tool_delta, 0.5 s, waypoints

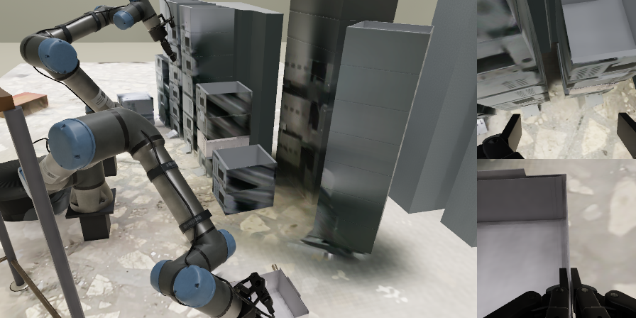R 102 781 586, 59 77 26, 36 4 -93, 5. L -302 346 1729, 47 87 12, 23 2 -97, 88. Camera 910, 2 45 89, 100 -3 0

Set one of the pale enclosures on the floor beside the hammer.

R464504542498500500495
